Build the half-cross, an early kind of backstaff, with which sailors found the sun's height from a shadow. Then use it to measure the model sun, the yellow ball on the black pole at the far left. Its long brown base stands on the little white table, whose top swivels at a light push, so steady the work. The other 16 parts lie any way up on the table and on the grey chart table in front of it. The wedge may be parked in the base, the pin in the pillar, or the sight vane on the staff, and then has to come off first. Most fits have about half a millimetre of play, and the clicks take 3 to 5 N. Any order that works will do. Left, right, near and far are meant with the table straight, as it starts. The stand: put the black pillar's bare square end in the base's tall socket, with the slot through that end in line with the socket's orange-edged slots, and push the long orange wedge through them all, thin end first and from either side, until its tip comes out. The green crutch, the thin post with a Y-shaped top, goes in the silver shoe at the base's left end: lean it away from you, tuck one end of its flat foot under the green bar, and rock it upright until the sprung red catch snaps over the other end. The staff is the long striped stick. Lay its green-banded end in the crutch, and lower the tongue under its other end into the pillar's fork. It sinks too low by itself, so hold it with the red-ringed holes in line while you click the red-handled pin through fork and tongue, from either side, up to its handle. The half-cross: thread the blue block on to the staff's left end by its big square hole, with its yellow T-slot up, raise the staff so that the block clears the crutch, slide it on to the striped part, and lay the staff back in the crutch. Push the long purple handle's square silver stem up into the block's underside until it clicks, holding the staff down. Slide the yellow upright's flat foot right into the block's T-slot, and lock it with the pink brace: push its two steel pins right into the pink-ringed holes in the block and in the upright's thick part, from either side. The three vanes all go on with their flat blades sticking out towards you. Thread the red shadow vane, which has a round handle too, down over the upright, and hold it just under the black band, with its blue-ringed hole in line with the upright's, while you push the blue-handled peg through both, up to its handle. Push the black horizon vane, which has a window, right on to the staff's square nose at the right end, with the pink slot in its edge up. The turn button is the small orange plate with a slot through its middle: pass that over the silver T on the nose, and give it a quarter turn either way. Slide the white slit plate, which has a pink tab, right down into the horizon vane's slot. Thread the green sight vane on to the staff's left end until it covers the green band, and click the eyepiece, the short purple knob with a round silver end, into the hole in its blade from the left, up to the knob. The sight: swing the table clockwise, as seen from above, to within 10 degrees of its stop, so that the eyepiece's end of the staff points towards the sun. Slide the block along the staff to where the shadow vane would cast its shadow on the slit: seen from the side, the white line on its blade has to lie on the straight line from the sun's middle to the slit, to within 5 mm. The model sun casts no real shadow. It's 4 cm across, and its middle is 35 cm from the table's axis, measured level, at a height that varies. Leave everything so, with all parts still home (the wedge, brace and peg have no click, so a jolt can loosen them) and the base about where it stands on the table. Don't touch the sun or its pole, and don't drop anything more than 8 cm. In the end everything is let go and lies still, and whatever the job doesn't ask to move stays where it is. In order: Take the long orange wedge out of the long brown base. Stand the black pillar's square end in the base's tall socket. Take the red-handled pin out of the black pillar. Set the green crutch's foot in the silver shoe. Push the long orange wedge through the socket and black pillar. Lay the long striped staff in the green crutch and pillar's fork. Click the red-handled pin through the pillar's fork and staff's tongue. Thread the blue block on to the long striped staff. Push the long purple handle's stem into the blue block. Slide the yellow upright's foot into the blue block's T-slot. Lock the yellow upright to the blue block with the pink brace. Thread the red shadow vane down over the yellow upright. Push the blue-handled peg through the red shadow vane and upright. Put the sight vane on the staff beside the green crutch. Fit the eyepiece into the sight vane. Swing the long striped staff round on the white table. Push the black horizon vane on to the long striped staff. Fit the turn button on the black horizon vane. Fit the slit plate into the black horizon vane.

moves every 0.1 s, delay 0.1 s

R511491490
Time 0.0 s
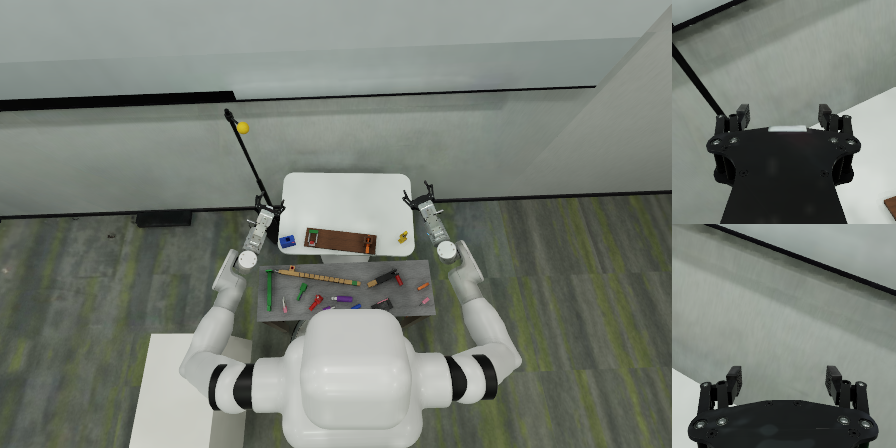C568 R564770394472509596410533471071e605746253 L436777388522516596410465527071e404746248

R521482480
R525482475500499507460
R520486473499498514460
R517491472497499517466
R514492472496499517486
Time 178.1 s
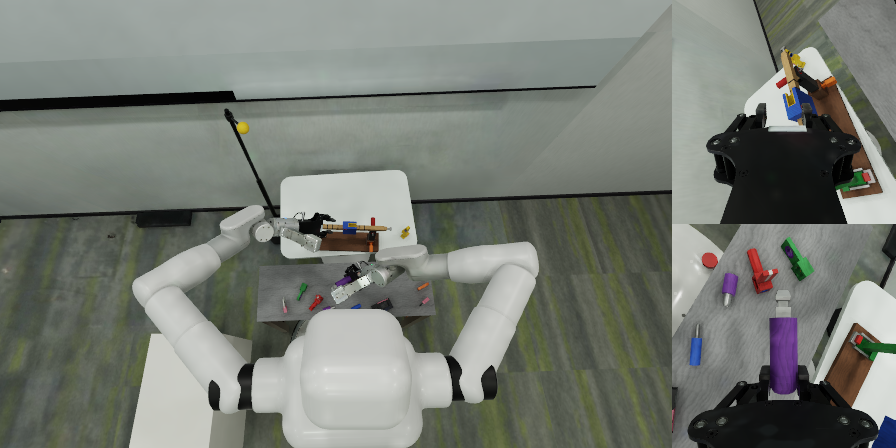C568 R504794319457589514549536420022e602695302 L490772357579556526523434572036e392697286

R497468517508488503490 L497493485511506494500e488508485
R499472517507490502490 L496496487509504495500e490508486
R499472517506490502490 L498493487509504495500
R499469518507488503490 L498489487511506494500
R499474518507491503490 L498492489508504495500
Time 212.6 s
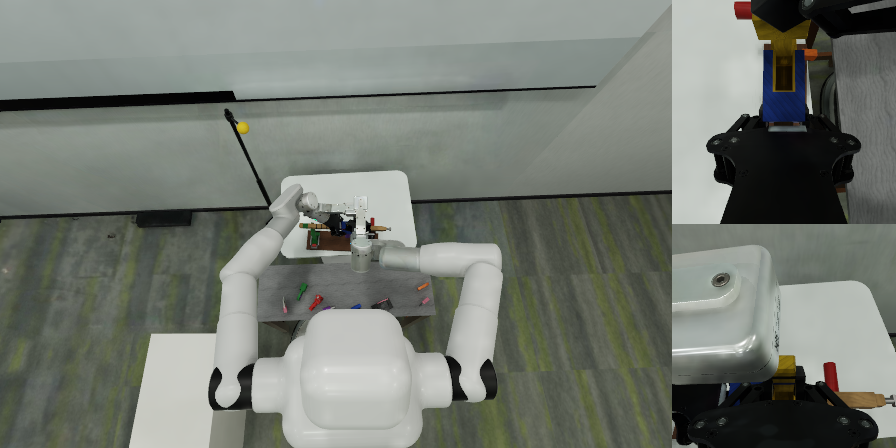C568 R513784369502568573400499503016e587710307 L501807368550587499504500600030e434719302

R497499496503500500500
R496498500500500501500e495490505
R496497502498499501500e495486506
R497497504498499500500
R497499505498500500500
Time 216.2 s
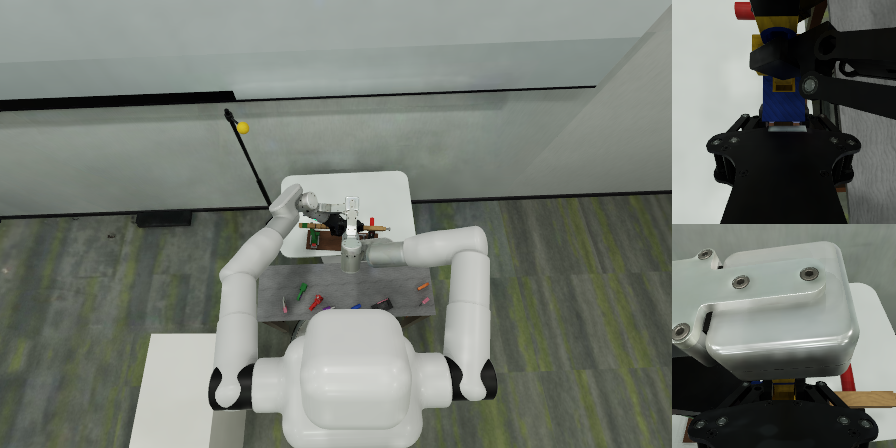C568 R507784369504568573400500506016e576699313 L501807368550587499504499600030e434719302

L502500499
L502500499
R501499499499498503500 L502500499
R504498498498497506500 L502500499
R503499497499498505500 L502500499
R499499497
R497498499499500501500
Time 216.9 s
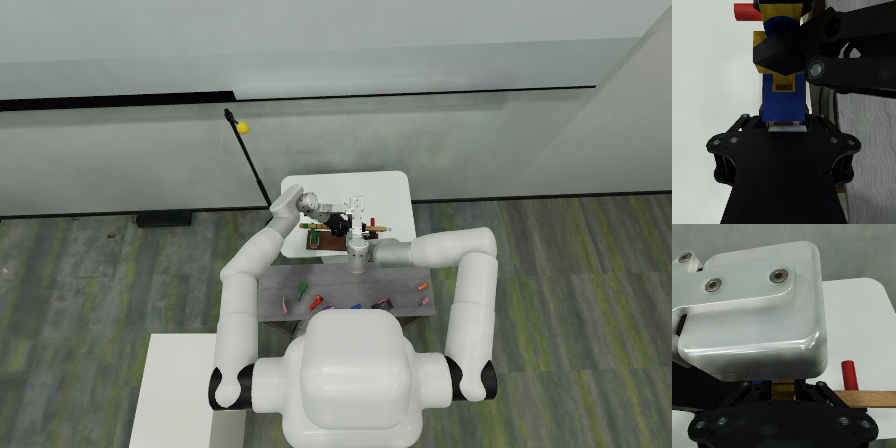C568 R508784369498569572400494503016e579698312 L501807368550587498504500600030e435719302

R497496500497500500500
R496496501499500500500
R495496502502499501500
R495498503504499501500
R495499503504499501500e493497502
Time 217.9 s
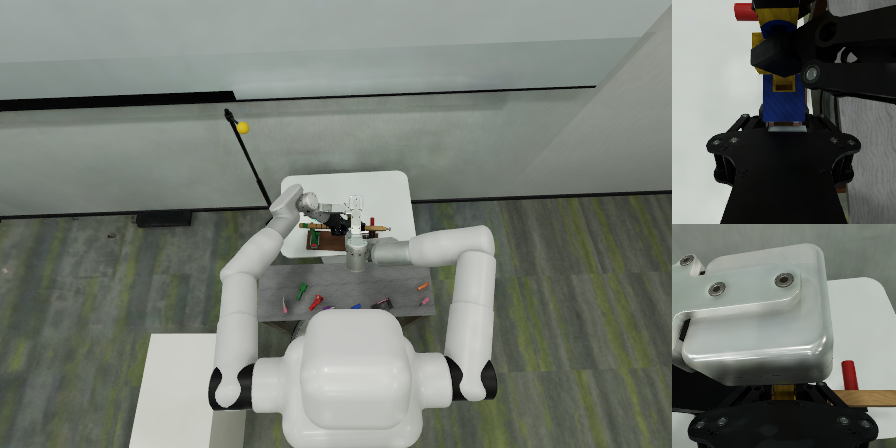C568 R508784369499570572400495504017e578697313 L501807368550587499504499600030e434719302

R495498498501499501500
R495498498
R494498499
R494498500
R495498500
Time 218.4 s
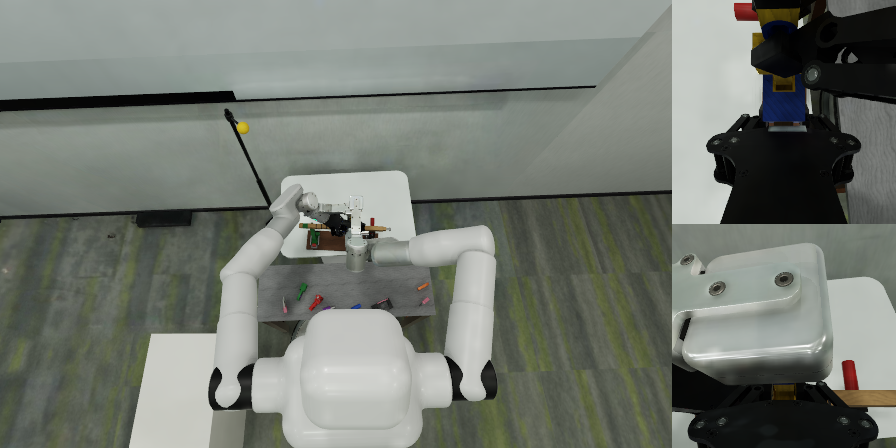C568 R508784369499569572400495504017e578697313 L501807368550587498504500600030e434719302

R495498500
R495498500
R495498500
R495498500
R495498500
R495498500
R498498500
R501499500500499500500
R501499500500499500514
R500499500500500500513
R500499500500500500510
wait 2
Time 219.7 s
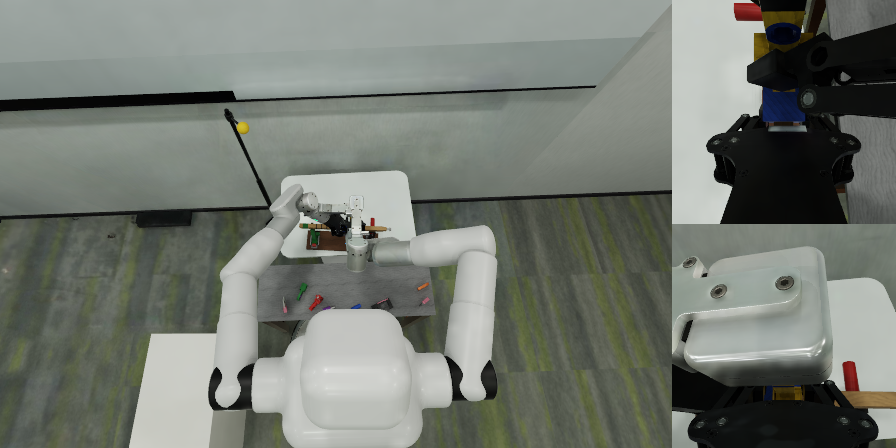C568 R508784369498569572400495503029e578696313 L501807368550587498504500600030e435719302

hold
hold
L500500500500500500515
L500500500500500500515
L500500500500500500513
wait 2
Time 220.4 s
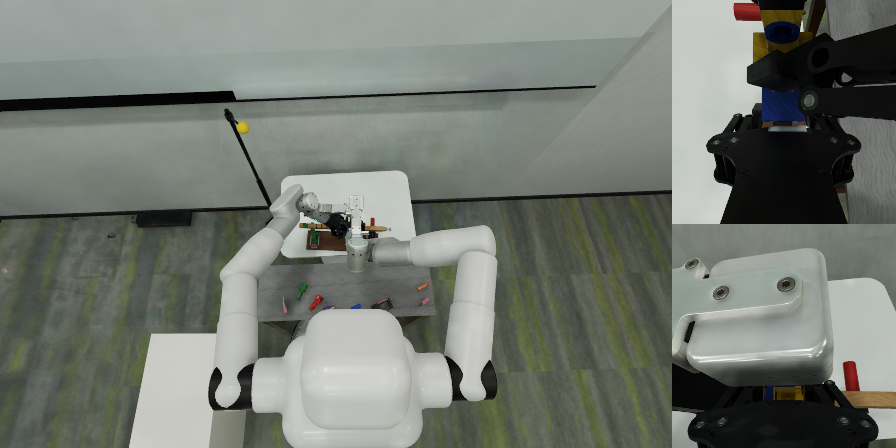C568 R508784369498569572400495503029e579696313 L501807368550587498504500600043e433718302

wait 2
R500489489 L491485501
R500477478 L483470502
R499480481500495500500 L478463503501499500487
R501489489500490499500 L480465499501500500487
R506495492500488498500 L479468496501500499491
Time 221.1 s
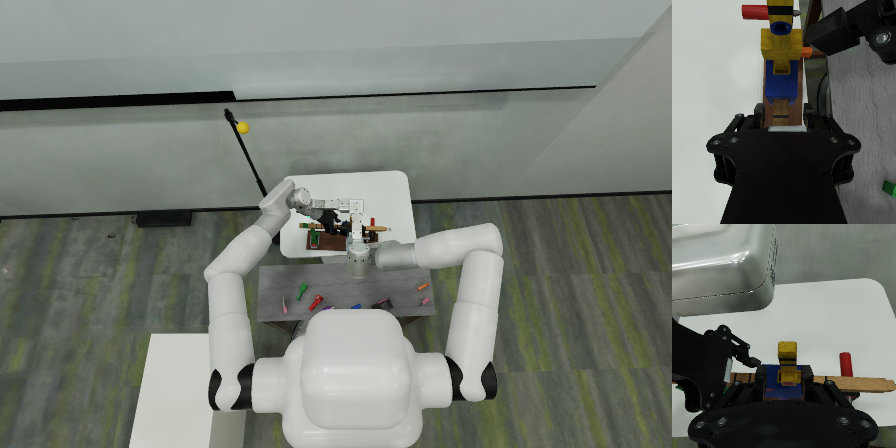C568 R507777362494570571400496496029e583692312 L493796367549587498503500600033e424714302

R505497496500493499500 L488479499
R508498493500491498500 L490483498503503506500
R509498488499484497500 L488481495504505513500
R518500485499482497500 L488478498507505516500
R522500486500483497500 L490483498508505516500
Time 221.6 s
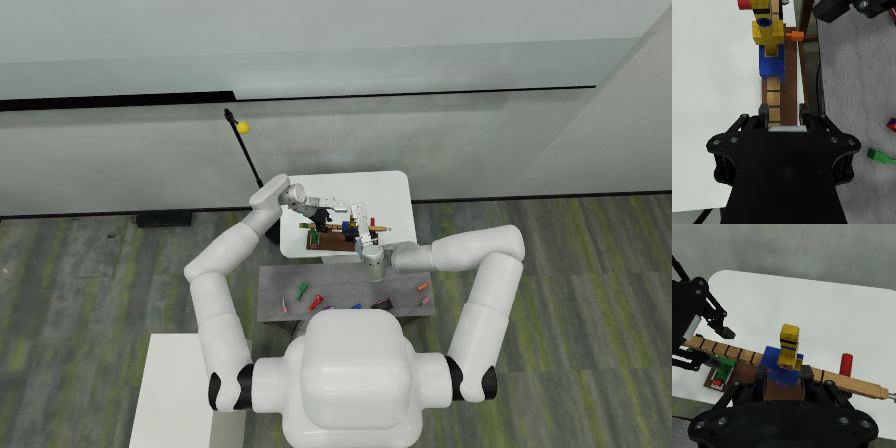C568 R510776356478570568404499471029e593686307 L486786365536593501508496600031e416706301

R526504484499483497500 L492485497508505516500
R527505483499483497500 L491484497508503517500e502473506
R531508483499484497500e542502467 L492483496509502517500e503473506
R532509482499483497500e543509462 L493483497511502517500
R535513482498485497500 L493485496511501515500
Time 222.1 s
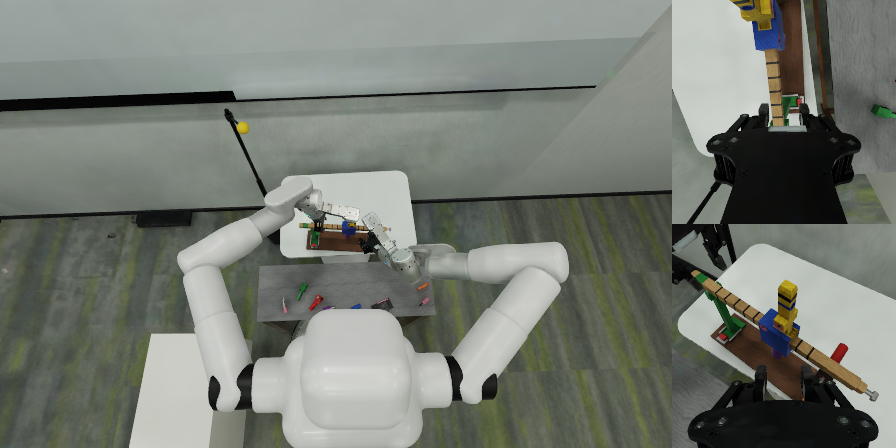C568 R522778347461572557420504440029e610682294 L481779363506599515515484598031e416695304

R535515481498486497500 L494485495511500514500
R524509489499491498500e523510471 L496490497507500509500
R525509491500492498500e522514469 L498489496507500509500
R527513486499488499500 L493487496510498511500
R526515487498491498500 L498489495508500509500
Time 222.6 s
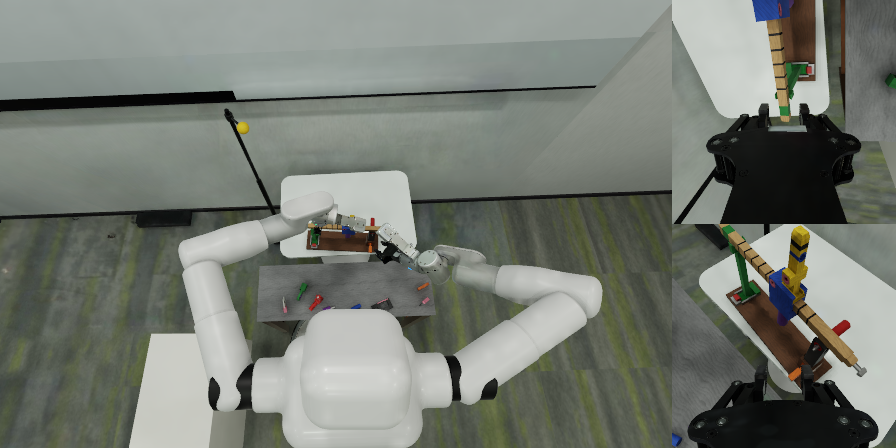C568 R534784339451575545438506422029e623686279 L478774361486594530517472595031e418689305

R527513489499491498500e513509475 L501498497501501502500
R527514485499487498500e514511471 L504503498495502497500
R528516487498492498500 L503503498495502497500e499496500
R526515486499491498500 L503507502494502493500e496500499
R527516484499487498500 L504510506492502490500
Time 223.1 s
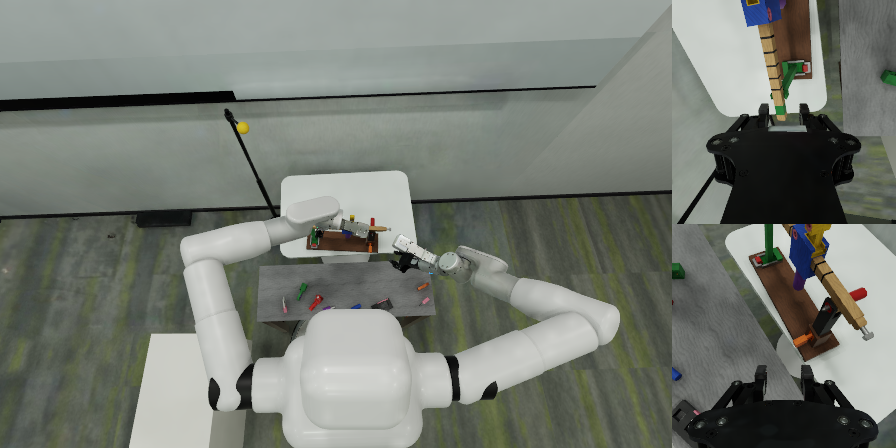C568 R546790333446577534455507411029e629689268 L481775358490596525521477595031e419688305

R526515488499490498500 L501509507493500492500
R525514489499490498500e504509487 L503510506493500491500
R526516485499487498500e504510488 L505512506491500488500
R525517485498491498500 L501510507493499490500
R524519484498489498500 L502510507494498489500
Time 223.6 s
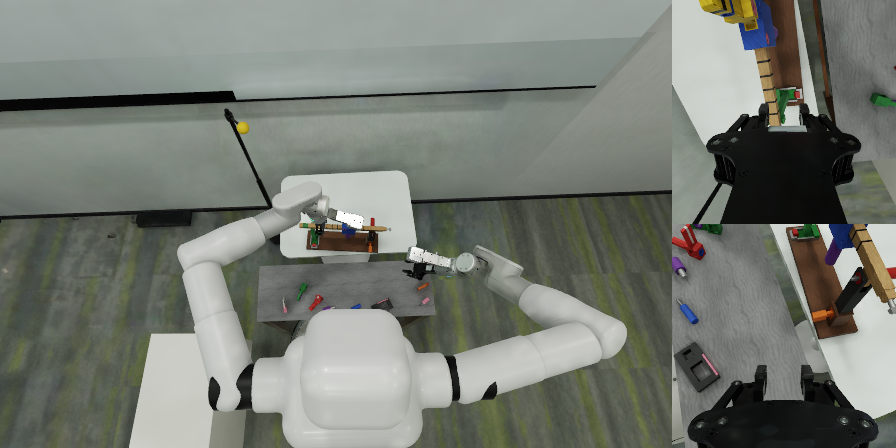C568 R558797326443579521475507403029e630691263 L482781361508599512519487597031e417693304

R525519483499486498500 L505512507493498487500
R522518485498489497500 L501511507494497490500
R521518485498488497500 L502512507494497489500
R523520483499484497500 L505513508494496485500
R519517487498490498500e499508503 L501511506496496490500
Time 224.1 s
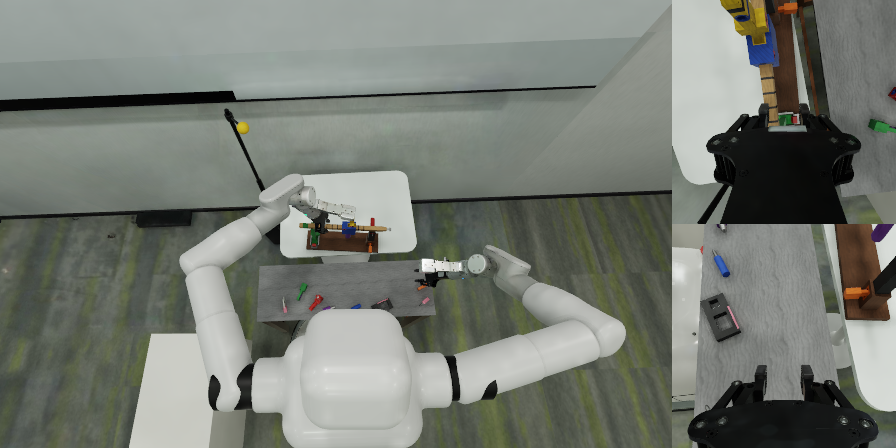C568 R569804319443582506500507400029e630692265 L485787364530595501514495599031e417701303

R517517487498489498500e498509505 L501512507496495489500
R520520483499484498500 L506513509495494484500
R523524480498482496500 L502516510496494488500
R519522483498482497500 L502513508498496493500
R511514489498489498500 L504506505499498496500
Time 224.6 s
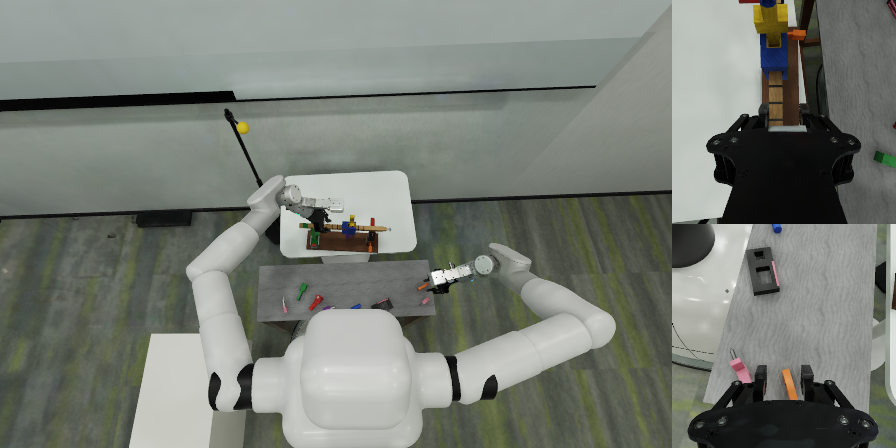C568 R579813313446584490527506404029e628696270 L487793367548588498506499600031e418708302

R509514490498490498500 L500503503
R508514489499487498500 L500499502
R507514490499488498500
R504512492498489498500
R503511492498490498500
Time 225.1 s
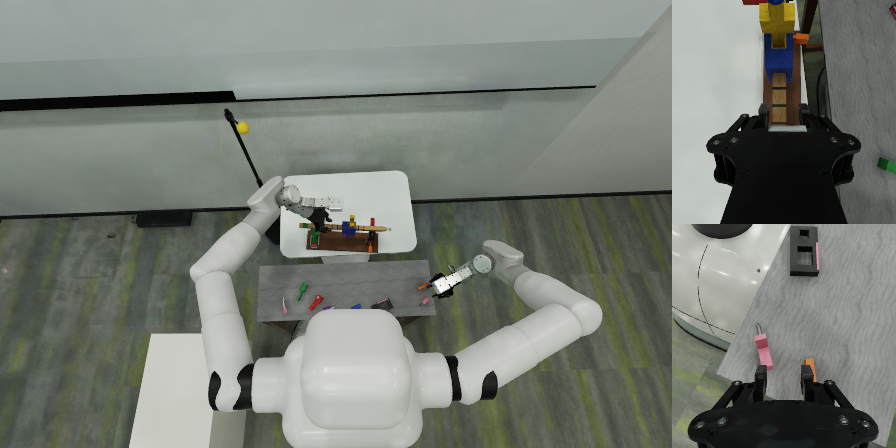C568 R583818309452585480545504411029e625698276 L487794367549587498505499600031e419710302

R502509493499491498500e496509505
R502508493499492499500e497508503
R500506494499494500500
R501507494499493499500 Le501495502
R500508495499492499500 Le501494502
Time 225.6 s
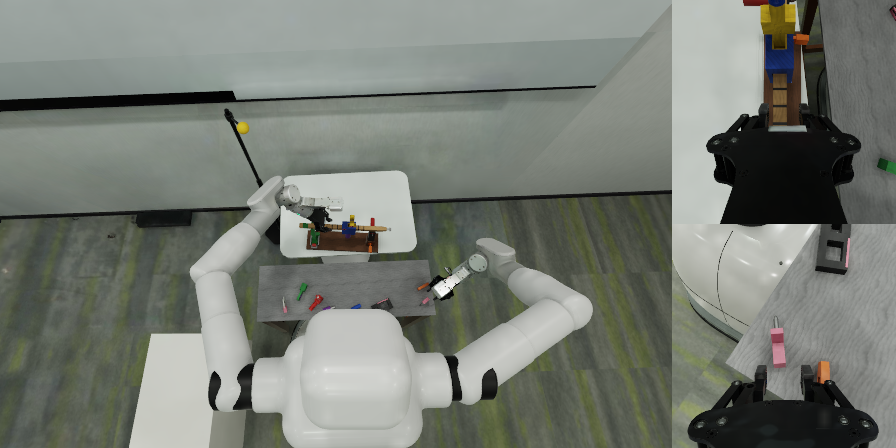C568 R584822307457586473556502417029e623701279 L488794367550587498505500600031e419710302

R499506496499494499500 L498501501
R499504496
R500502497
R500502497
R501501497
R501501497
R501501497
R501501497
R501501497
R500501498
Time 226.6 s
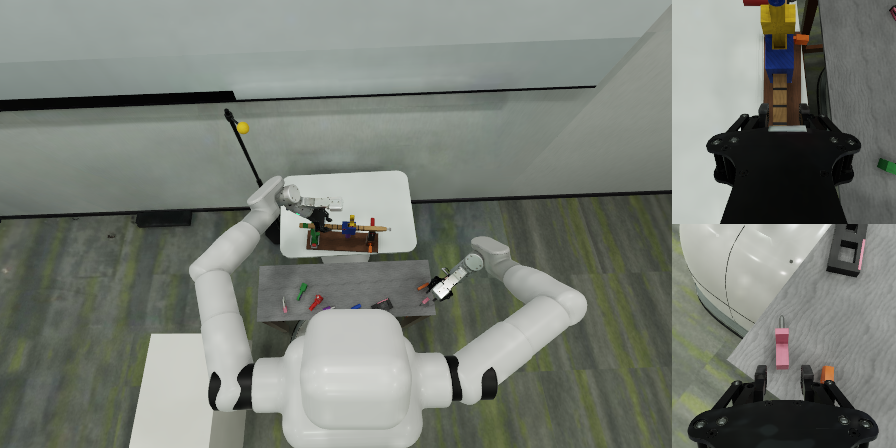C568 R583823307459586470561501420029e621702281 L487794368549587498505499600031e420709302

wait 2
R497507496 L503507502
R495512494 L506512503
R495514494499499499500 L506515501500500499500
R498509496 L502512500
R497507497 L501510499
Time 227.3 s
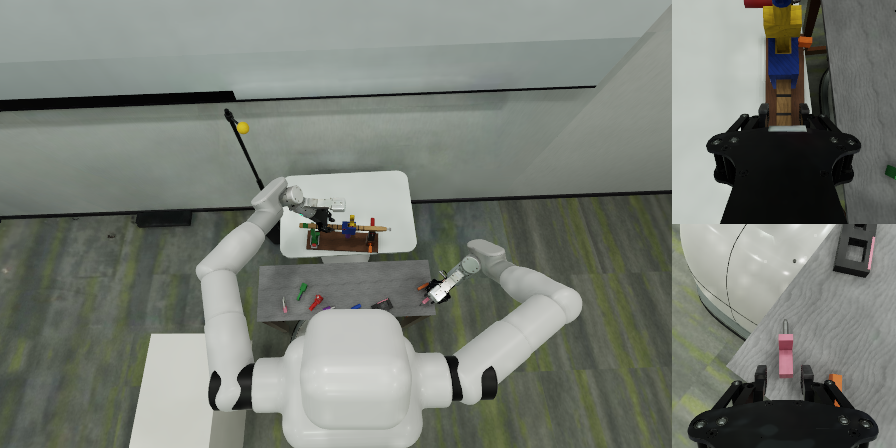C568 R581827305460586469561500421029e620704282 L490798368550587498506499600031e423711303

R498507498 L502508500
R497507498 L503509499
R498506498 L502508499
R498506498 L502508498
R498507498 L502509499
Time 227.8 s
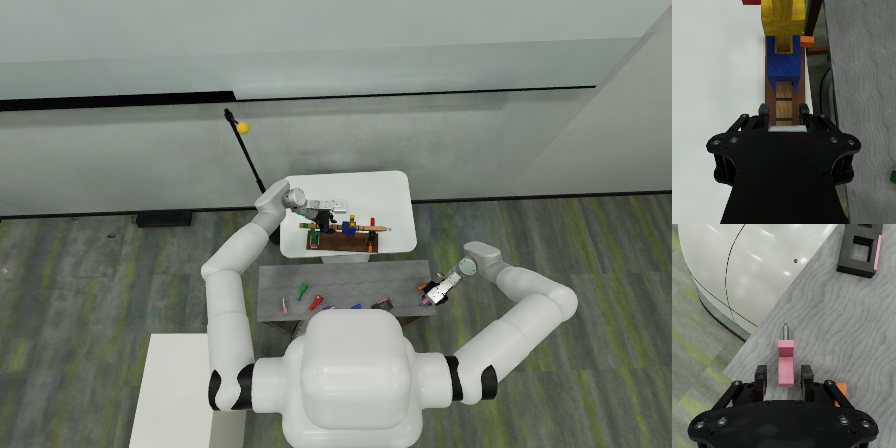C568 R580830304460586469561500421029e619706283 L492801369550587499505498600031e425712303

R498506498 L501507499
R499503499500500500471 L499505499499500500469
R500501500500500500471 L499503499499500500469
R500500501500500500482 L499502498499500500481
R500500501500500500489 L499502499500500501485
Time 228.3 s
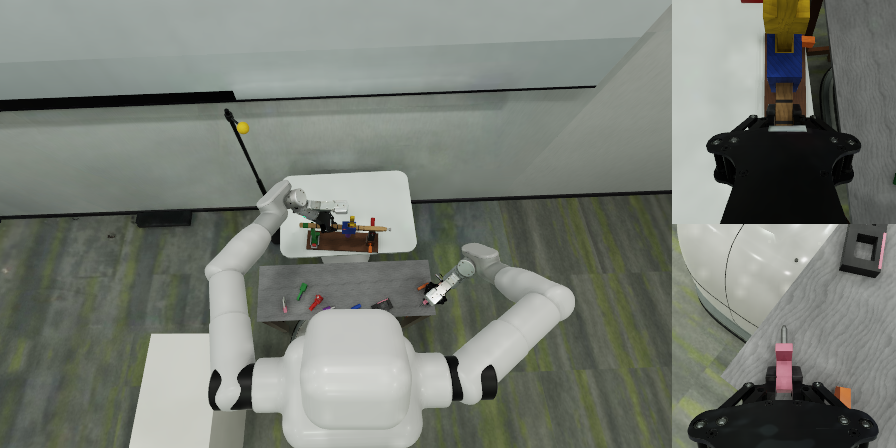C568 R580831303460586469561500421012e619707283 L492802369550587498506499600016e427713303

R500500500500500500489 L499502499500499501485
R500500500500500500489 L498502499500499500485
L497502499
L498502499
L499502499
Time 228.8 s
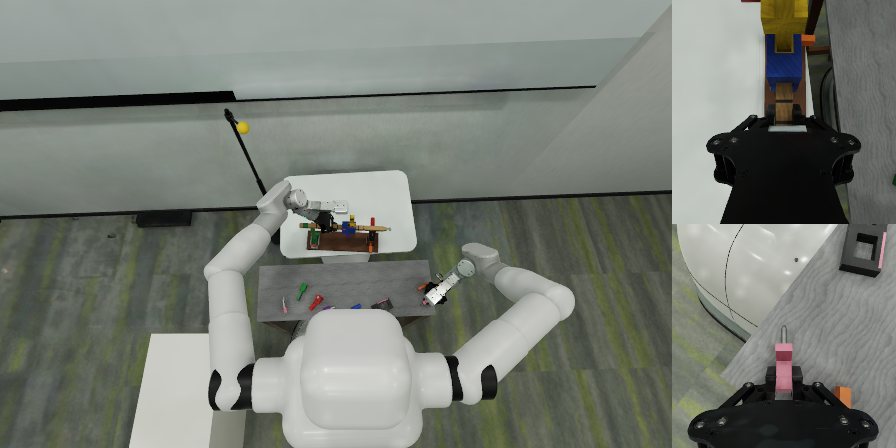C568 R580831303460586469561500421012e619706282 L492802369550587499505499600016e426713303

L499502499
L499502499
L499502499
L499502499
L499502499
R500488500500502501490 L499502499
R499475500499504501490 L499502499
R498475504498511503490 L499502499
R495480506497516505490 L499502499
R494485505496518505490 L499502499
R491485505496518505490 L499502499
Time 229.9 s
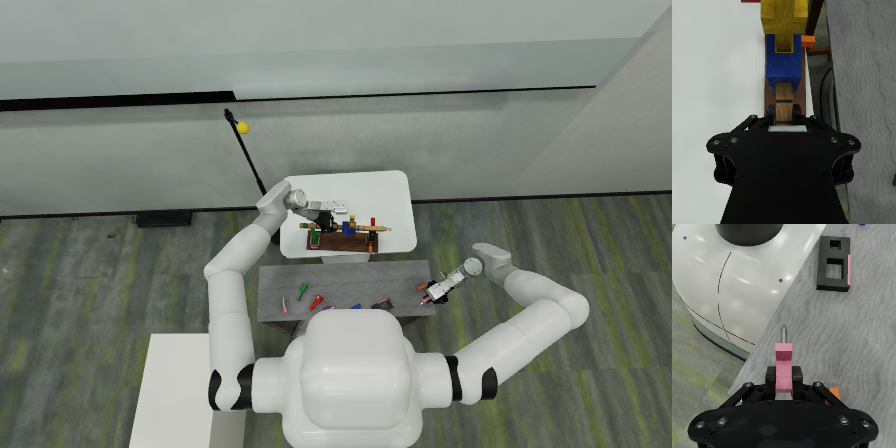C568 R577821304449582473544498410012e623702278 L492802369550586499505499600016e426713303

R488486506496517505490 L499502499
R485486507495517505490 L499502499
R482486508495518505490 L499502499
R480487508496518505490 L499502499
R477487509496517505490 L499502499
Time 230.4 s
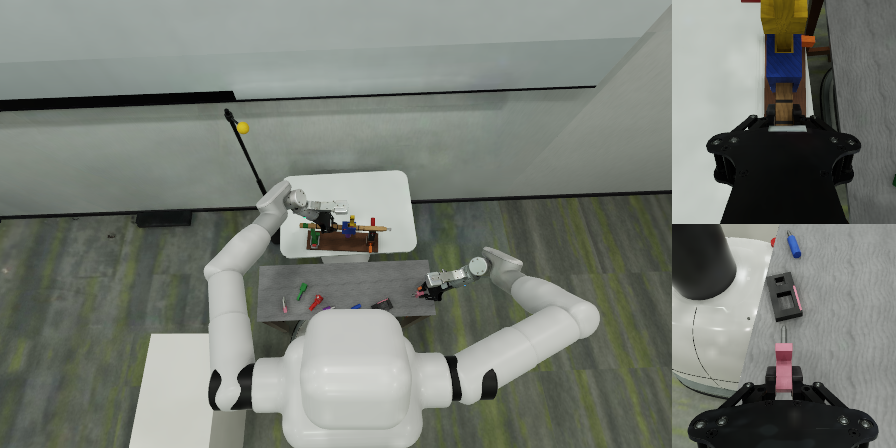C568 R568814307435575486513493401012e626700273 L492802369550586499505499600016e426713303

R475487510495517506490 L499502499
R473487512496517506490 L499502499
R473488511496517505490 L499502499
R471488511495517505490 L499502499
R470488512495517505490e502504492 L499502499
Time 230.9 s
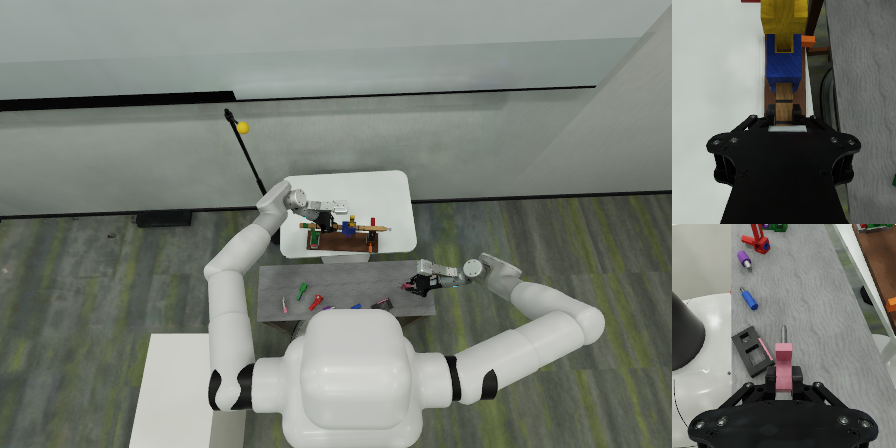C568 R555808313426568502483484403012e627700270 L492802369550586499505499600016e426713303

R468488513496517506490e502506494 L499502499
R467489512495518506490 L499502499
R468491511495517506490 L499502499
R466490513496516506490 L499502499
R479494507497509503490 L499502499
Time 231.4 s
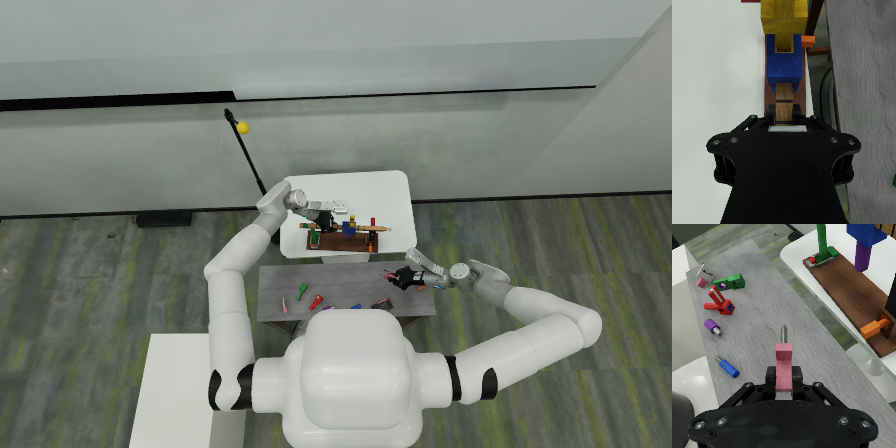C568 R539803322424561522455474415012e627702269 L492802369550586499505499600016e426713303

R478494507497509503490 L499502499
R474492514496515505490 L499502499
R465490513495516506490 L499502499
R466492514495516506490 L499502499
R466491514496516506490 L499502499
